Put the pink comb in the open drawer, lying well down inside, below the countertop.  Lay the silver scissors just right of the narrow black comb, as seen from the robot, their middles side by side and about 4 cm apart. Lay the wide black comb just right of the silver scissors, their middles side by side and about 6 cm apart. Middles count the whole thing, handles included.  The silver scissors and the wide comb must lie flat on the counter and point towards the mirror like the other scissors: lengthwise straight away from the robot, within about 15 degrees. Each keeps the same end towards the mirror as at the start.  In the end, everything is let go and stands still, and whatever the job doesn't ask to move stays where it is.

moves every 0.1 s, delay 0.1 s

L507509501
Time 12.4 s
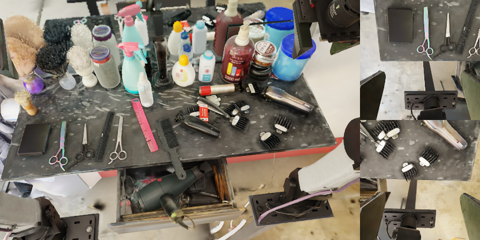C557 R574604366494590544599500513087 L399600345496587548599498512087

L514519502
L525533503500501500490
L531536505503500501490
L535541508505499502486
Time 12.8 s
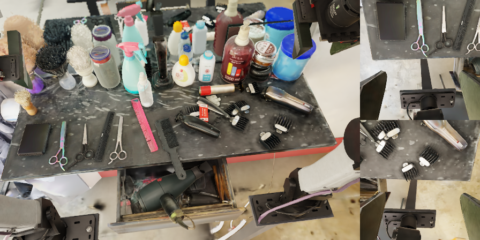C557 R574604366494590544599500513087 L405610344499590543600497509081

L537544512507497502491
L538548515507496502487
L538549517508495502491
L539548519509495501487
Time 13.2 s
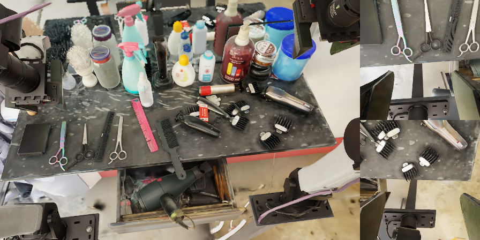C557 R574604366494590544599500513087 L419629344500592540600499504064

L539548520509495501491
L540547521509494500487
L541550522508494500491
L538549520507494500489
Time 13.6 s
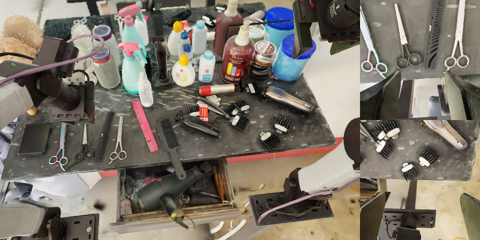C557 R574604366494590544599500513087 L433647346499591541600501502048

L535545519507495500494
L527533518507495499493
L521525517507495499500
L514516514506495499500
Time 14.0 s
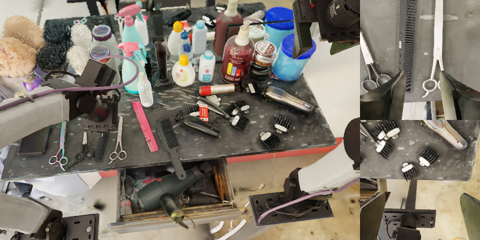C557 R574604366494590544599500513087 L444663348498591542600502502038

L510512510505496500500
L504507507503497500500
L500504504502497501500
L498503502501497501500
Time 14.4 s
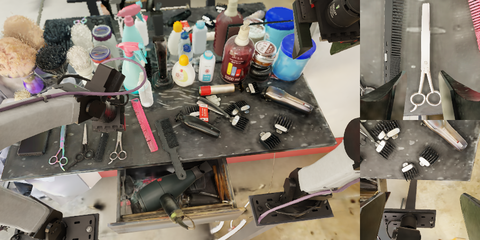C557 R574604366494590544599500513087 L447666351498589545600500504037

L497503501
L497503501
L497503501
L497503500
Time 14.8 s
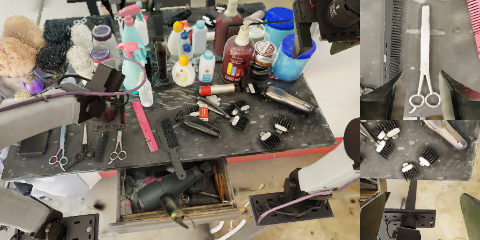C557 R574604366494590544599500513087 L447666351498589546600500505037

L498503500
hold
hold
hold
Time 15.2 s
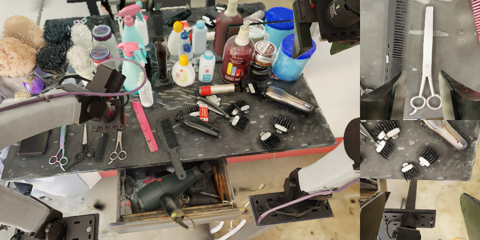C557 R574604366494590544599500513087 L447667351496589546600501507037

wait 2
L502505500
L503510501
L504514501
L505515502
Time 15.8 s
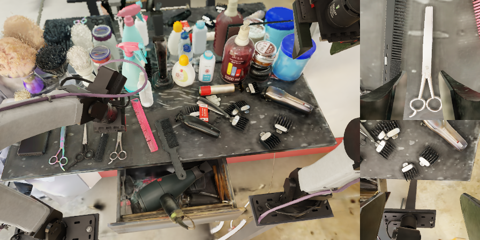C557 R574604366494590544599500513087 L447669351496589545600501506037

L505512504
L506510505
L504509505
L503509503
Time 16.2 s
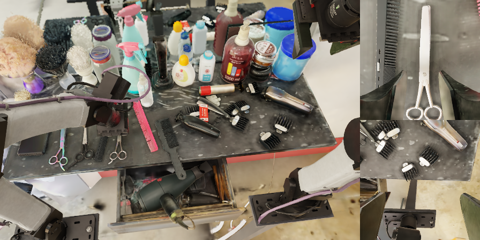C557 R574604366494590544599500513087 L448673351496589545600502506037

L502509502
L501508502
L501506502
L500506499
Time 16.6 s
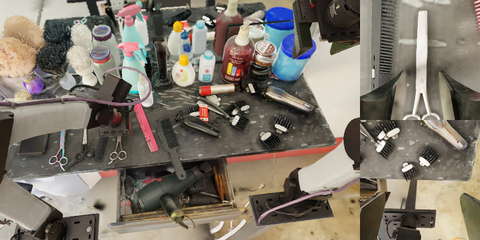C557 R574604366494590544599500513087 L449675353497588547600500506036

L499506497
L498506496
L498506496
L498507496
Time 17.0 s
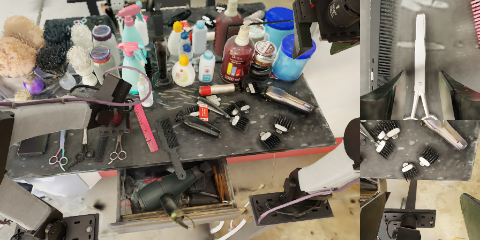C557 R574604366494590544599500513087 L449675353497588548600500506036

L498506496
L498506496
L498506495498500501464
L498505496498500501464
L496505494497500502482
L496506493497501502490
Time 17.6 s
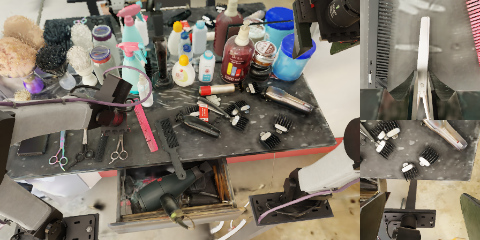C557 R574604366494590544599500513087 L450675354497587549600499507011

L496506493497501502490
L496505493497501502490
L496506493496501502490
L496505493496500502490
L496505493497500502490
L496505493496501502490
L498495497496500502490
L500485501496500502490
L495479508497496502490
L491474515498493501490
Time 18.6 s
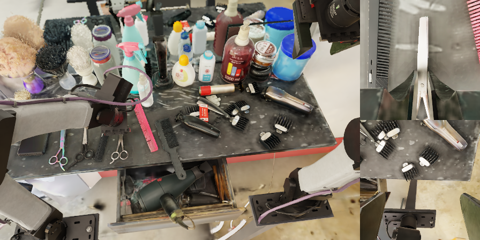C557 R574604366494590544599500513087 L449675354496588547600501507011

L491482515500493500490
L491493513501493500490
L495499507500496500490
L498500506
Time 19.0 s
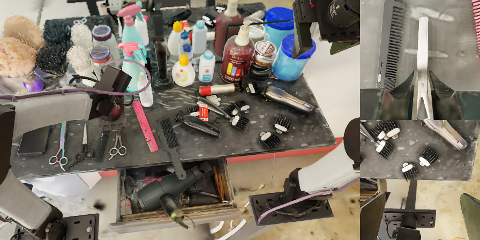C557 R574604366494590544599500513087 L447673356493589545599502512011

L499497507502498499490
L499496508503498498490
L499496507503498498490
L499496506502499499490
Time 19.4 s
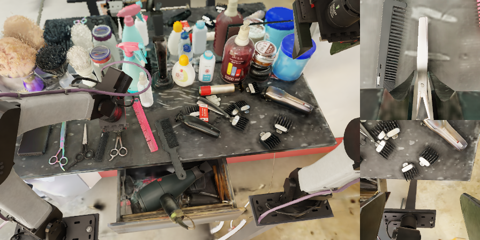C557 R574604366494590544599500513087 L447674356492589544599503513011

L499495506
L498495505
L499495505
L499495505
L499495504
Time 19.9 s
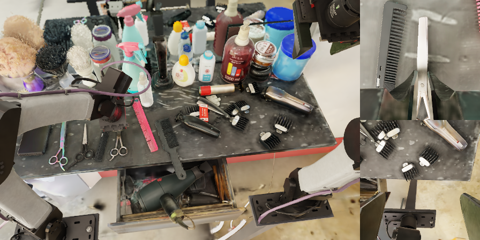C557 R574604366494590544599500513087 L447675357492589545599502513011

L500495504
L501495503
L502495503
L502495503
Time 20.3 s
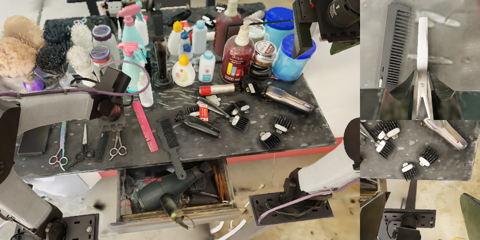C557 R574604366494590544599500513087 L446675357492589545599502514011

L502495503
L502496502
L501498500
hold
hold
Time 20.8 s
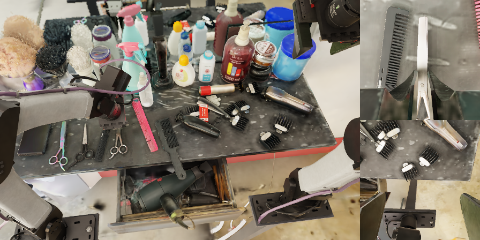C557 R574604366494590544599500513087 L447674358492589546599502514011

L500500499500501499491
L500502500500503499491
L500502500500503499515
L501502499500503499515
L502502499501503499513
L503502499
L502502499
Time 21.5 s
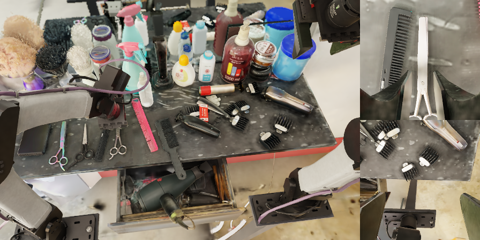C557 R574604366494590544599500513087 L446674358492589545599503513025

L503502499
L502502499
L502501498
L501498499
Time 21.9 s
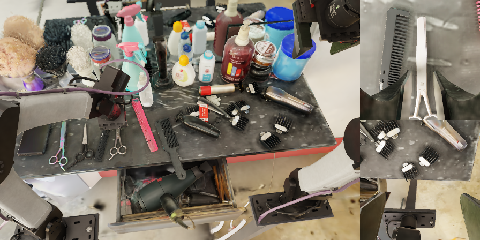C557 R574604366494590544599500513087 L446674358493589546599502512025

L504485499501499499500
L507474499
L525473495504492501508
L542475492507485502508
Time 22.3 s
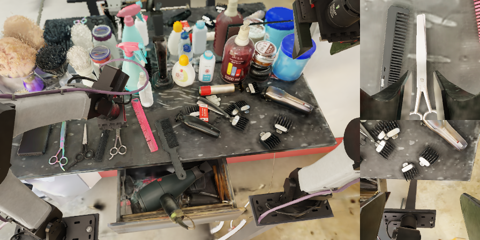C557 R574604366494590544599500513087 L447672357494588547599501511026

L550486489509480503510
L543496489509475505505
L525505493507474506506
L514506496506476507500
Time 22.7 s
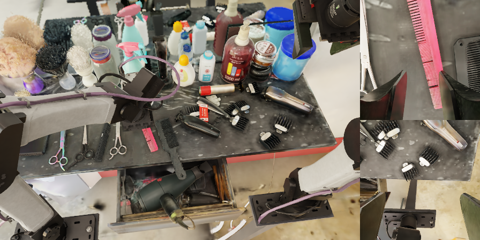C557 R574604366494590544599500513087 L468666354492584554598497519037

L502503499505481506500
L498500502505485506500
L493501502503489506500
L493501501502492506500
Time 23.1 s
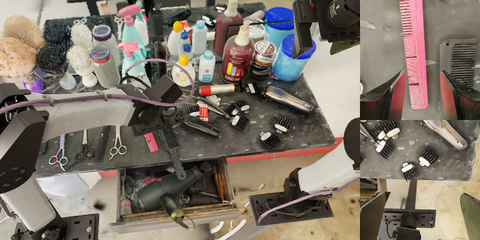C557 R574604366494590544599500513087 L472667353484582555594497533040

L492502501501494506500
L493502502501495506500
L493501502501496506500
L493502502501496506500
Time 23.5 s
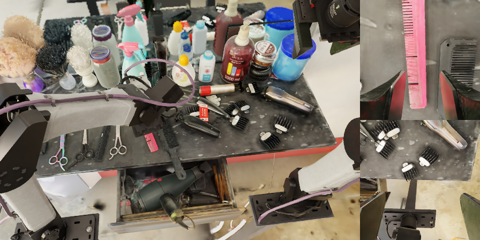C557 R574604366494590544599500513087 L472667353482582555593497535040

L494501501501497506500
L495501500501498504500
L497500500
hold
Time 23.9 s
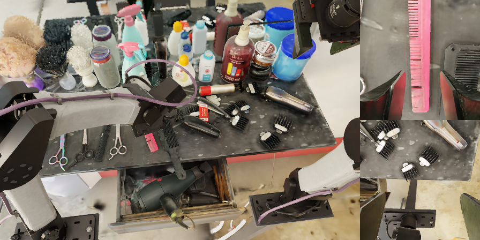C557 R574604366494590544599500513087 L471667354477580555592501538040

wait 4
L500506498
L500512497
L500516496
L499521494
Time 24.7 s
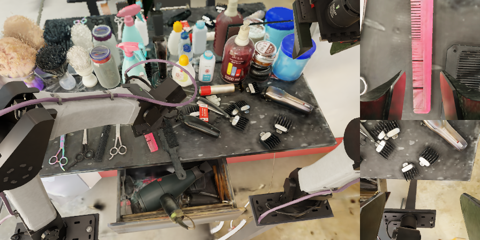C557 R574604366494590544599500513087 L470668354476580555592502538040

L499521496
L500519498
L501515500
L501514500
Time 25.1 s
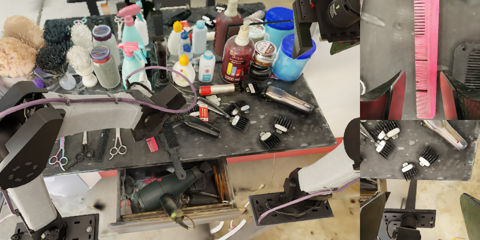C557 R574604366494590544599500513087 L469672352475580554592503538040

L501511500
L500509499
L500508499
L500507499
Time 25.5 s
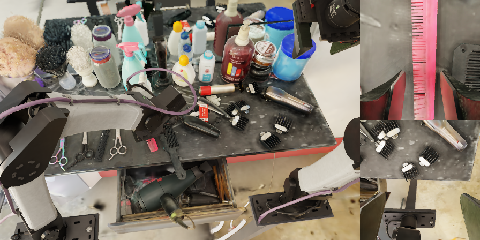C557 R574604366494590544599500513087 L470674353475580555592502538040

L499507498
L499507498
L499506498
L500504499
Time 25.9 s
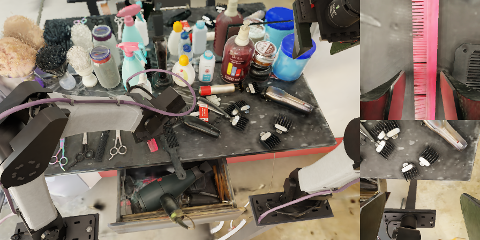C557 R574604366494590544599500513087 L470674353475580555592502538040

L500504499
L499504498
L498504497
L498504497
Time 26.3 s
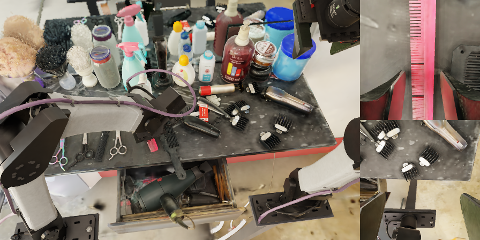C557 R574604366494590544599500513087 L470674353476579556592501538040

L498503497498500501473
L498503497497500501473
L498502496497500501483
L498502496497500501488
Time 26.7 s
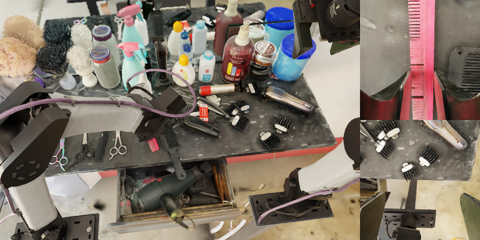C557 R574604366494590544599500513087 L471674354476579557592500539026

L498502496497500501488
L498502497497500501488
L498502497
L498502496
L499502496
L499502496
L499502496
L499502496
L499502496
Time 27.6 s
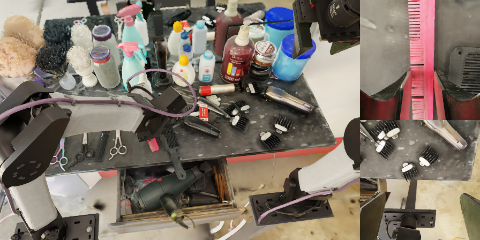C557 R574604366494590544599500513087 L471674354476579557592500539026

L499502496
L499502497
L498502497
L498501497
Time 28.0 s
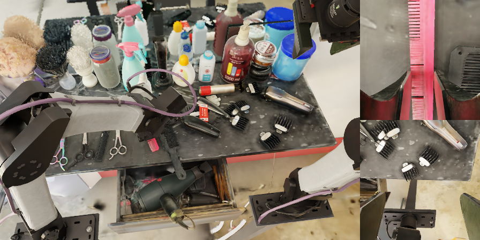C557 R574604366494590544599500513087 L471674353476579556592500539026

L499501497
L501495491
L503488485
L508476471
L514465460
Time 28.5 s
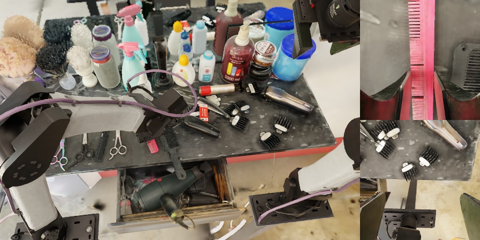C557 R574604366494590544599500513087 L470674351474580554592503539026

L531459450502502497490
L546453451505501494490
L558454454507499491490
L560461455507498491490
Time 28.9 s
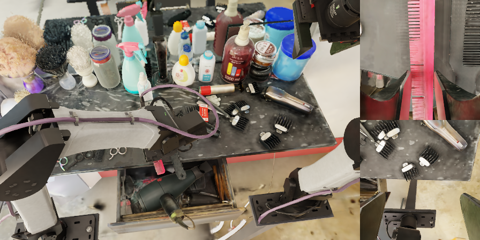C557 R574604366494590544599500513087 L480668332475582551594509532026

L556473454504497494490
L552482452502498496490
L549485450501499495490
L548485449500500494490
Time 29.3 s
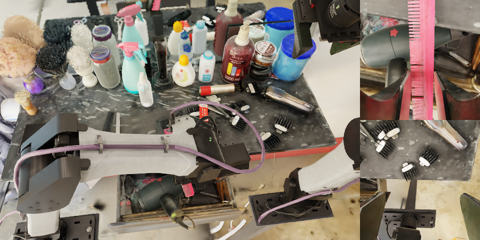C557 R574604366494590544599500513087 L500662314479583551596507528026

L546487448499501493490
L546490448498501493490
L540501456495501493490
L536511463492501493490
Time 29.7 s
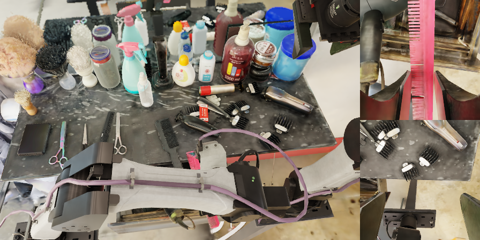C557 R574604366494590544599500513087 L515662295483586548597506524026

L523522481490500493490
L518528496488499491490
L516527513491499489490
L518525527494500488490
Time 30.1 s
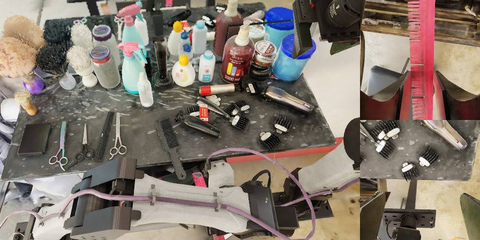C557 R574604366494590544599500513087 L517672287481591537597511523026

L522514539499502487490
L523507545503503487490
L521504548506504489490
L519503550508505490490
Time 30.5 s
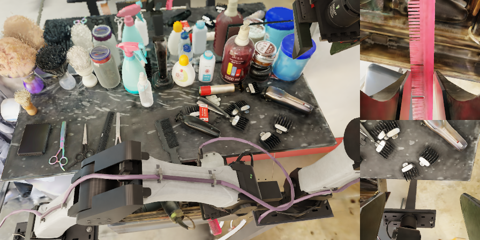C557 R574604366494590544599500513087 L516679296481593531596511526026

L517505552510505492490
L514508554511505493490
L514517547513504494490
L513523538515504495490
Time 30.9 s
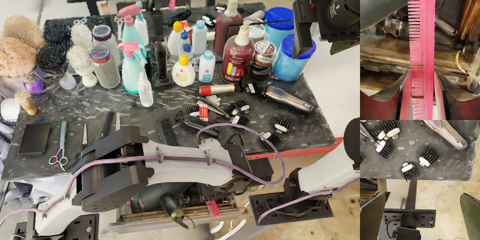C557 R574604366494590544599500513087 L516683308483594531596509526026

L515525527515504494490
L516522522515504494490
L517518521515503494490
L516517517512503494490
